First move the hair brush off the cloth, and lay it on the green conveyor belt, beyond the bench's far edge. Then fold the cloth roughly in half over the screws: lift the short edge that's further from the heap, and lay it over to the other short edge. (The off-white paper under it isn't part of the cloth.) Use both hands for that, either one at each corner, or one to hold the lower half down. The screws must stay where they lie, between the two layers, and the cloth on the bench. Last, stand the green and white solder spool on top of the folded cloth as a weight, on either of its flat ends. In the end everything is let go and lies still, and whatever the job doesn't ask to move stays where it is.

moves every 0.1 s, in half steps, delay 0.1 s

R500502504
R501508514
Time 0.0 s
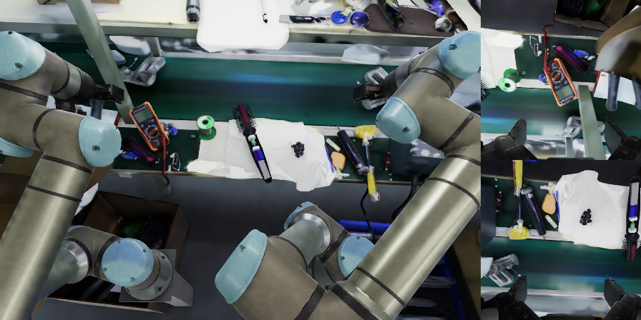C560 R590647384497587549400499496087 L410647380499587550400500498087

R503520530500498500500
R503532548500496498500
R500544562500494498500
R493554577500492498500
R484566586500492498500
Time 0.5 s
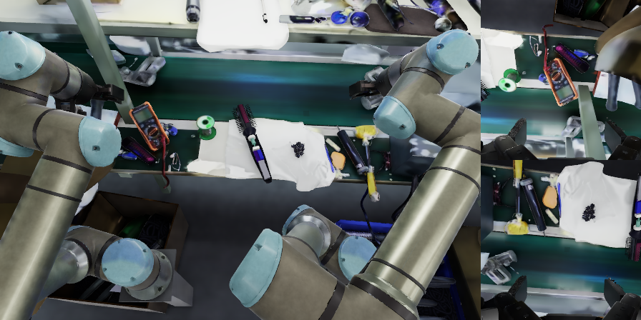C560 R590653393497587550400500493087 L410647380499587550400500498087

R469578595500492498500
R453590599502492498500
R435602601502492500500
R419610596504490500500
R400618588504490500500
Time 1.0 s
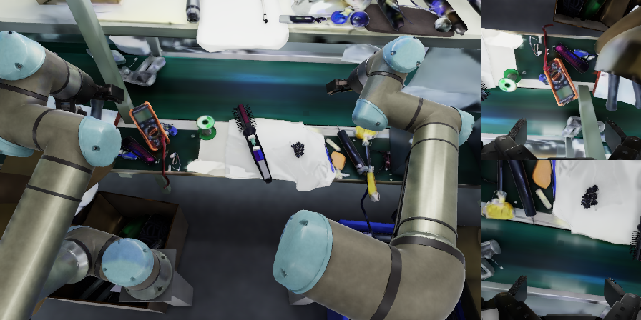C560 R581672415495586551401502487087 L410647380499587550400500498087

R385622576506490499500
R371626561506490499500
R363624541506490501500
R360622524506490501500
R360618508506492503500
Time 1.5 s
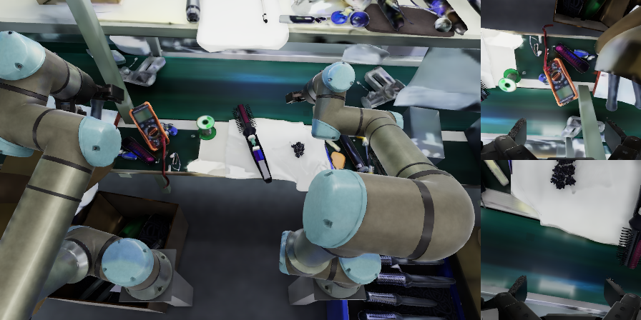C560 R553699430491584554402503479087 L410647380499587550400500498087

R363612493506492503500
R371602478504492504500
R382592467504492504500
R398580464504494504500
R414568462504494504500
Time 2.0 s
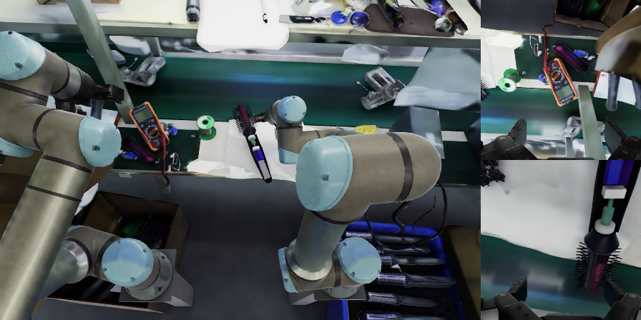C560 R524722427485581557404501473087 L410647380499587550400500498087

R430554465504496502500
R449540471502496502500
R470526481
R487512493
R496504498
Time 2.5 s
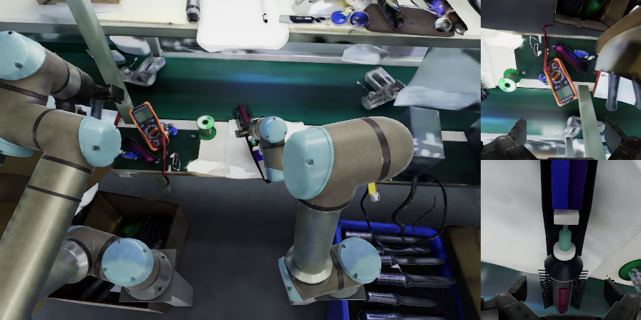C560 R512732420482579559405500470087 L410647380499587550400500498087

hold
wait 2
R498512504
R499524508
R499532512
R499530512
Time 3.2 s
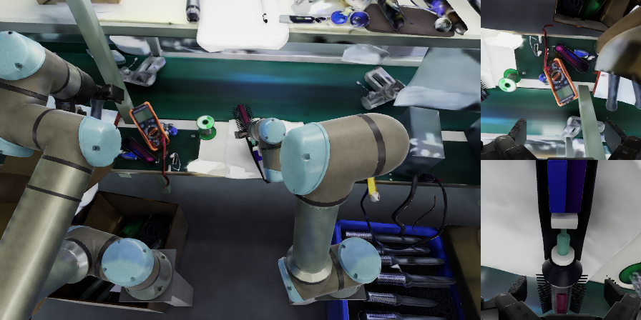C560 R511735421482579558405500470087 L410647380499587550400500498087

R499530512
R497530512
R499530512
R499528512
R501516506502500500460
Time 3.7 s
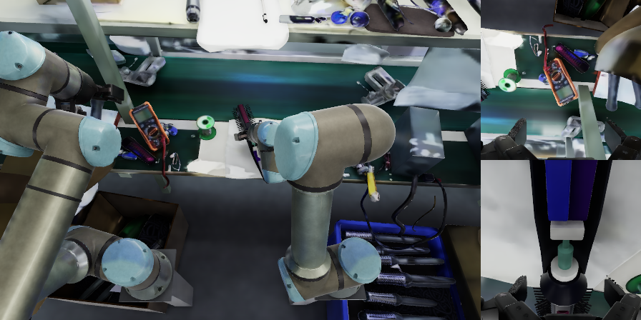C560 R511741424482579558405500470087 L410647380499587550400500498087

R500506504502500500460
R500500500500500500460
R500502500500500500460
R500502500500500500460
R500500500500500500460
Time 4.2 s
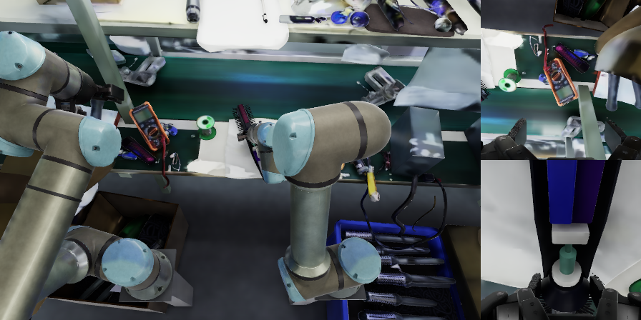C560 R511743424482579559405500470059 L410647380499587550400500498087

R500500498498500500460
hold
hold
hold
hold
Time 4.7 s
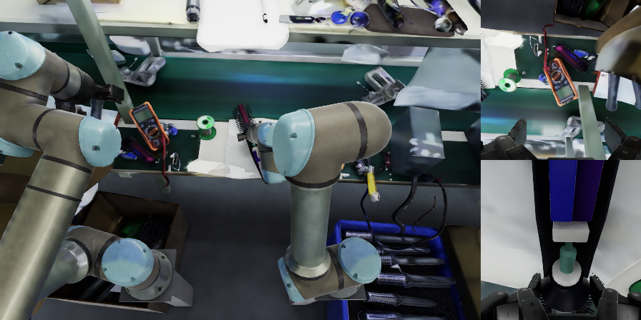C560 R511743424482579558405500470059 L410647380499587550400500498087

R500480500
R500460500
R501440534
R503436568502500500460
R502456560502500500460
R500500500500500500460
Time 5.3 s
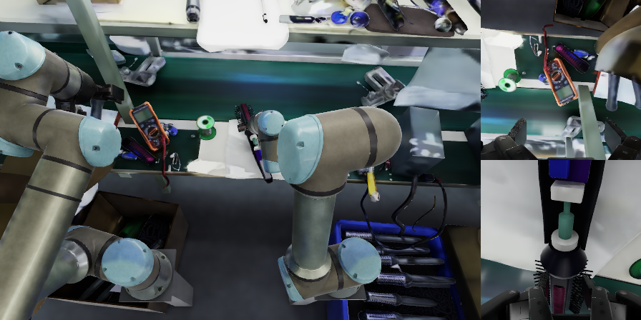C560 R511734431482579558405500470033 L410647380499587550400500498087

R500500500500500500476
R501496506500500500492
R500484522
R500498500
hold
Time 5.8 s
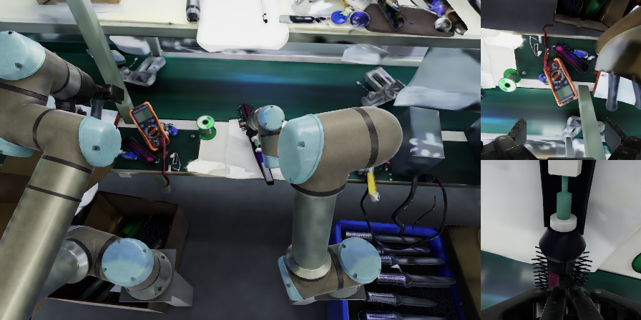C560 R511733432482580558405500470001 L410647380499587550400500498087

R505486489502502502517
R508476479504502502517
R510476477502502502540
R508488483502500500540
R507496487500500500540
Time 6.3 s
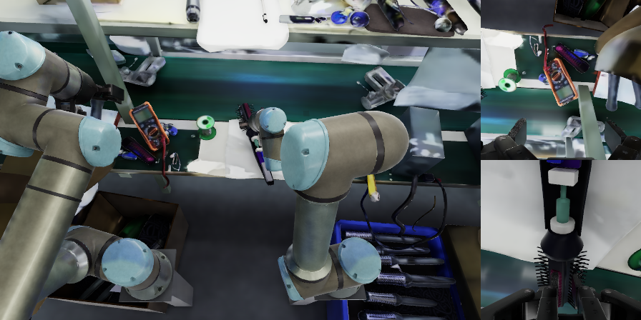C560 R512730429482579559404500471024 L410647380499587550400500498087

R507498487500500500540
R505496491500500500540
R505498491500500500530
R503498492502500500518
R503498494502500500505
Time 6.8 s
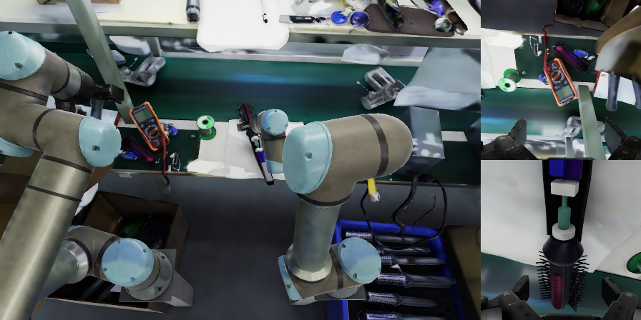C560 R513730426482579559404500471085 L410647380499587550400500498087

R504500496
R504500496
R504500496
R502500496
R502500496
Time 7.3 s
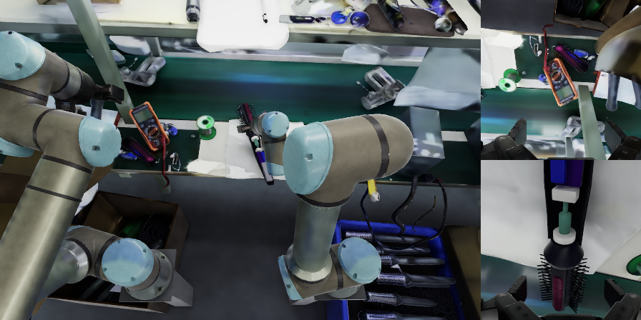C560 R514731425482579559404500471088 L410647380499587550400500498087

R502502496
R502502496
R502500496
R504502496
R504502496
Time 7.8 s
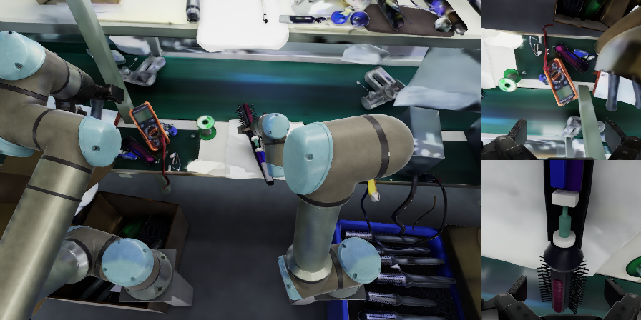C560 R514731424482579559404500471088 L410647380499587550400500498087

R504502496
R502502496
R502500496
hold
hold
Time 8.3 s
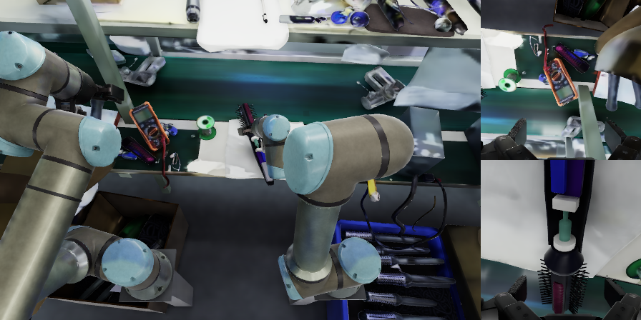C560 R514732423482579559404500471088 L410647380499587550400500498087

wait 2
R500510504
R499524506
R499534508
R497534510
R497534510
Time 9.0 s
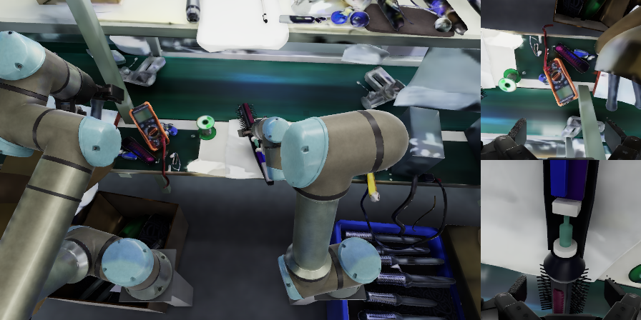C560 R514735424482578560404500471088 L410647380499587550400500498087

R497534510
R497534508
R497528508
R497530506
R497530508
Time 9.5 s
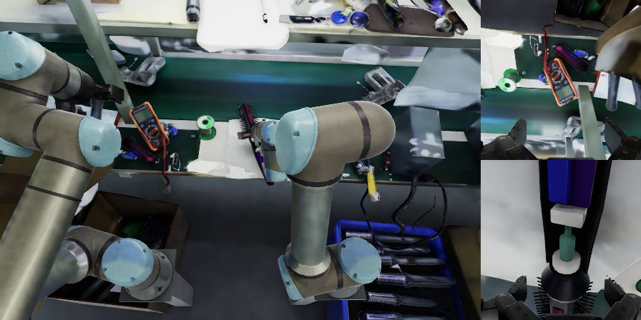C560 R514742426482578560404500471088 L410647380499587550400500498087

R497534508
R499522506500500500460
R500512502498500500460
R500502500500500500460
R500502500498500500460
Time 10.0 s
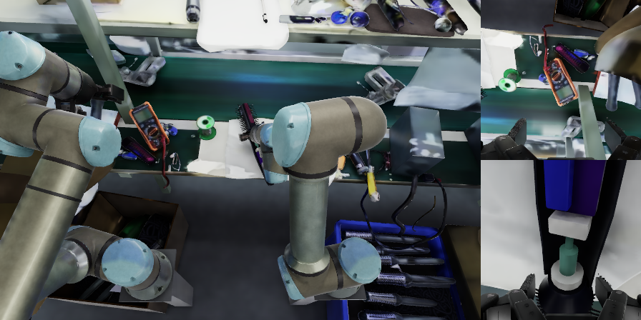C560 R513747427482579559404500471065 L410647380499587550400500498087

R500500500500500500460
R500502500500500500460
R498500500500500500460
R500500500
hold
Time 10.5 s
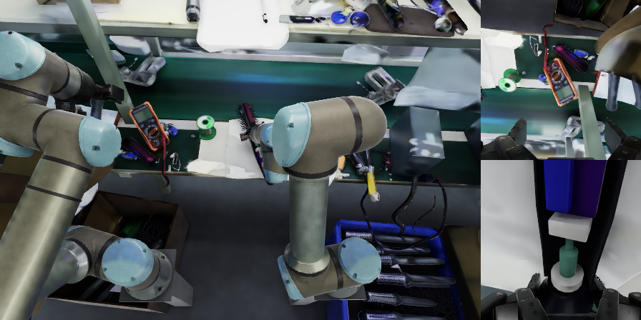C560 R513747427482579559404500471060 L410647380499587550400500498087

hold
hold
R500478500
R500456500
R501432532
R502428566
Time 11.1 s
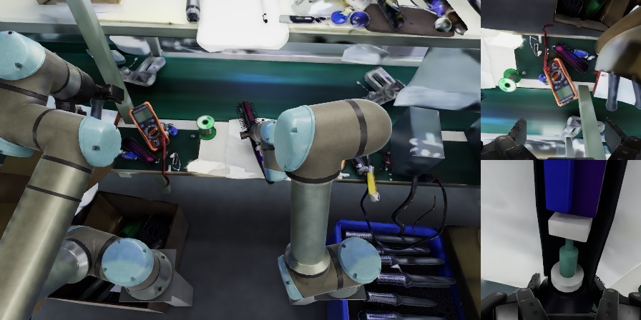C560 R513743427482579559404500471060 L410647380499587550400500498087

R502450560
R501478526
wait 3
R497500512500498500490
R494506543500490498490
R490514585498480498490
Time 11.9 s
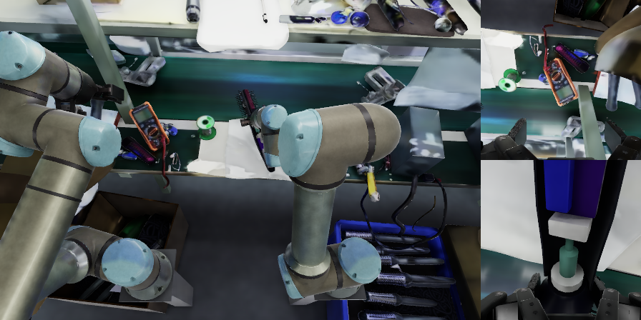C560 R513735436482579559405500470060 L410647380499587550400500498087

R490524626494472497490
R493528653494464497490
R500528669496460498490
R511528672498458500490
R520526663498460502490
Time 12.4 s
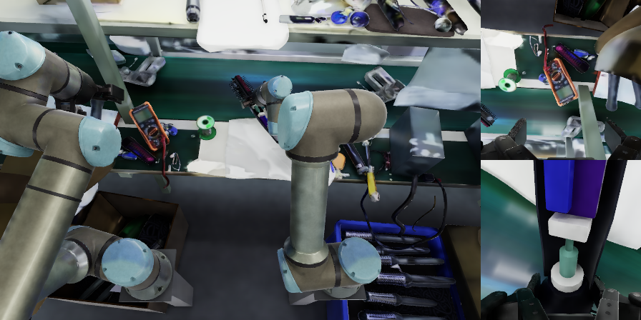C560 R512739467469581551415501447060 L410647380499587550400500498087

R524524646500462502490
R528520622502466504490
R525514592504474504490
R520512558502484504490
R510508525500494502490
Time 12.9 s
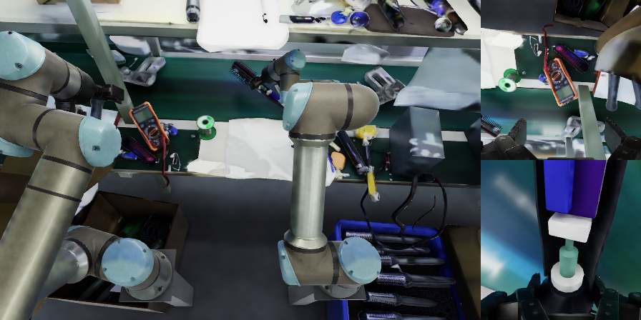C560 R517742495455579542432500427060 L410647380499587550400500498087

R505506506
R502504500
R500504500
R500504500
R500504500
R500504500
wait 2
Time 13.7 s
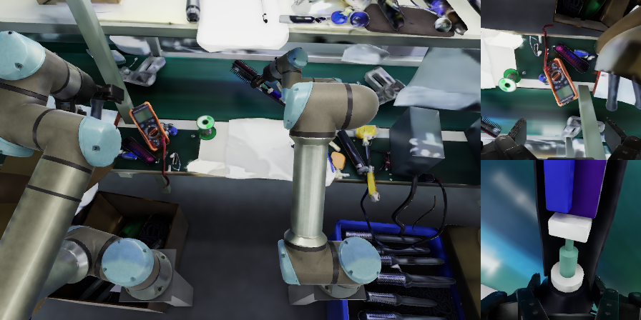C560 R518743497454579541433500426060 L410647380499587550400500498087

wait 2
R500512500
R500524500
R500534500
R500534500
R500534498
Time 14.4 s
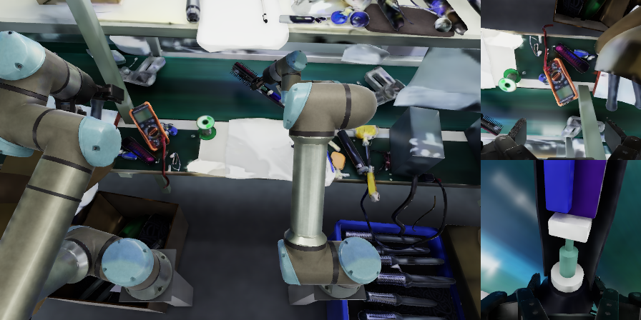C560 R518747498454579541433500426060 L410647380499587550400500498087

R500534498
R500534498
R500532500
R500524500
R500518500
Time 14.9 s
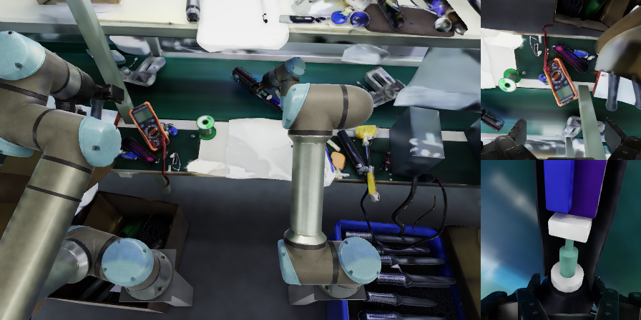C560 R518755497454579541433500426060 L410647380499587550400500498087

R500508500502500500528
R500504500502500500528
R500500500500500500528
R500502498500500500524
R500502498498500500509
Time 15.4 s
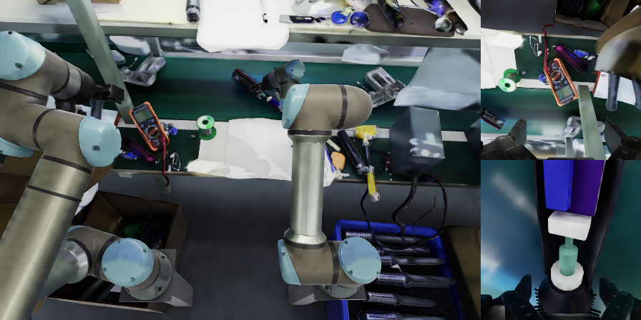C560 R518756498454579541433500426083 L410647380499587550400500498087

hold
hold
hold
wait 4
R509458493
R519416484
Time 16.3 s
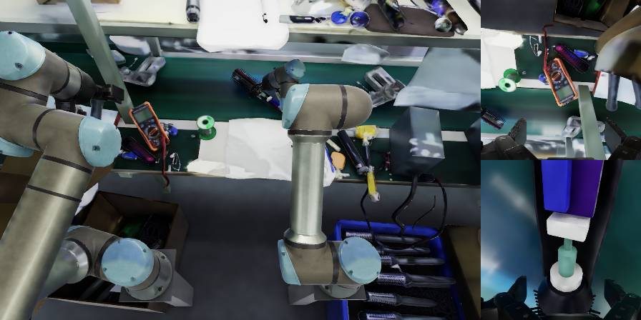C560 R518756497454579541433500426088 L410647380499587550400500498087

R540396454502500500483
R552412431502500500483
R553436427500500500460
R545444441500500500460
R525470467500500500461
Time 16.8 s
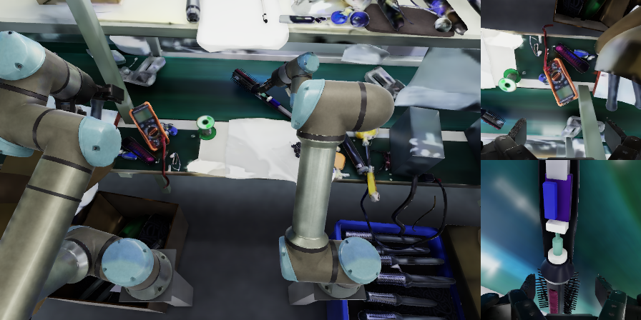C560 R526738486454579541433500426062 L410647380499587550400500498087

R511486485502500500477
R500498500500500500494
hold
hold
hold
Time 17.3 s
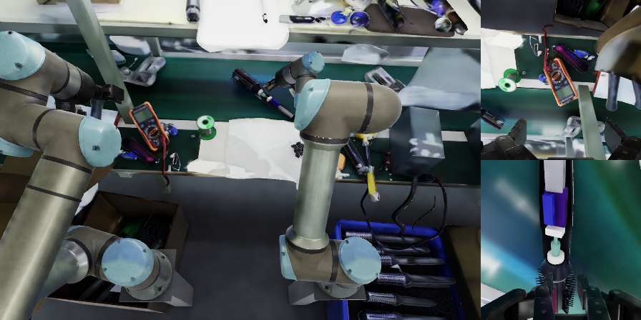C560 R529736483454579541433500426031 L410647380499587550400500498087

hold
R513500493
R547506471499500494500
R596512436497498490500
R639518398494498484500
R661522360492496485500
R664528327490496485500
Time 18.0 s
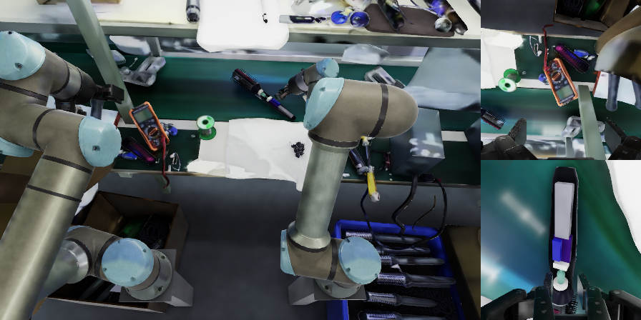C560 R546738470459582539434502425031 L410647380499587550400500498087

R654532302488494485500
R630536288489494487500
R600538285489494489500
R569538296489494493500
R541534323492494497500
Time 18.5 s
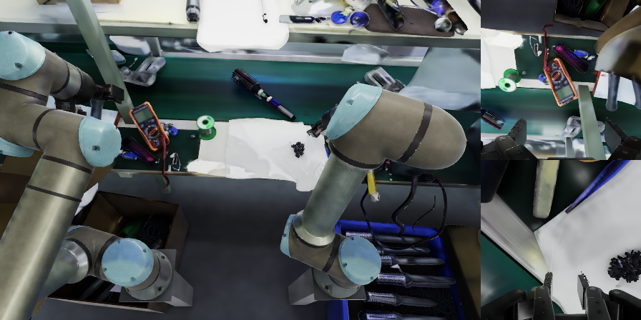C560 R576746425466589530437502422031 L410647380499587550400500498087

R521526365494494499500
R508518415
R502508462
R501502488
hold
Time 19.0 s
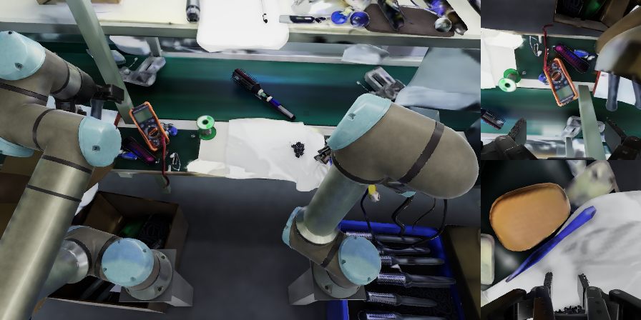C560 R580750402466590526440500420031 L410647380499587550400500498087

hold
hold
hold
hold
hold
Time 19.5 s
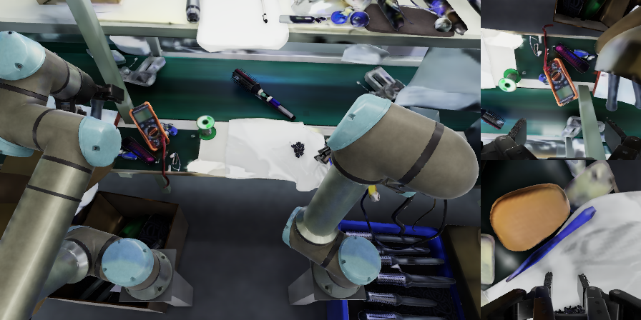C560 R580750402466590526440500420031 L410647380499587550400500498087

hold
hold
hold
R500502500 L500500500500500500460
R500504500 L500500500500500500460
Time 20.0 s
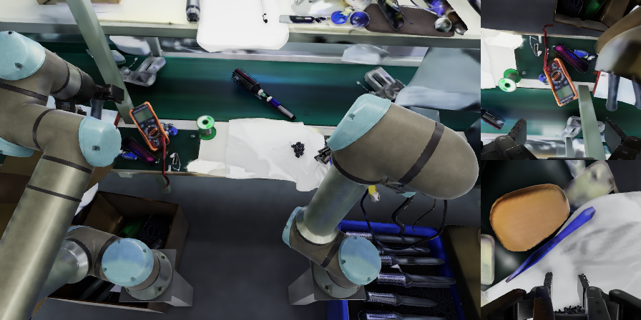C560 R580750402466591526440500420031 L410647380499587550400500498087

R500506500 L500500500500500500460
R500508500 L500500500500500500460
R500508500 L500500500500500500477
R500508500 L500500500500500500484
R500504500
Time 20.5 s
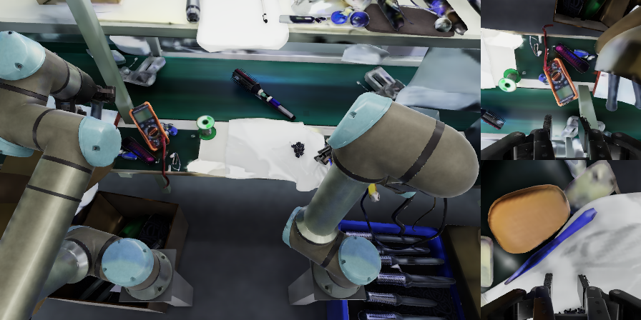C560 R580751402466591526440500420031 L410647380499587550400500498032

R500504500
R500506500
R500508500
R500500500
R500500500
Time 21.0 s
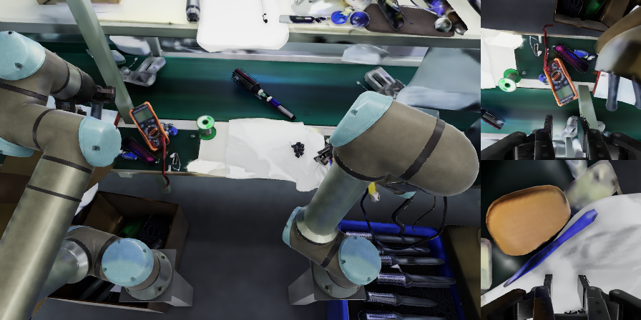C560 R580752402466591526440501420031 L410647380499587550400500498031

R500498498
R500498500
R500496500
hold
hold
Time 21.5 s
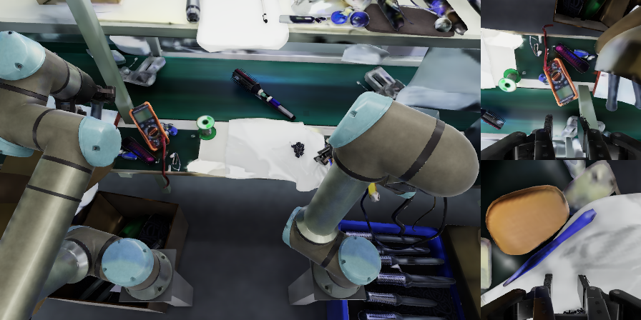C560 R580752402466591526440500420031 L410647380499587550400500498031

hold
hold
hold
L507506509
L528526539496500498500
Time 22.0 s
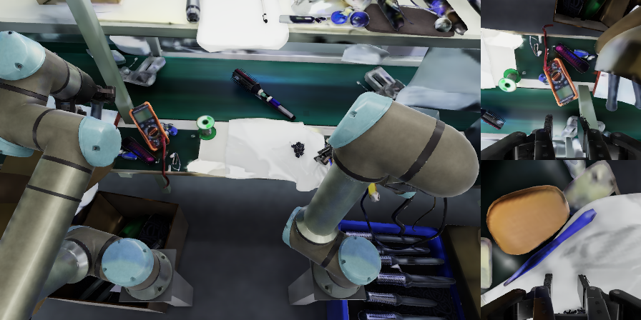C560 R580752402466591526440500420031 L410647381499587550400500498031

L560556579492502497500
L595592613488502497500
L627626630485504495500
L654660634484502498500
L673692622482502498500
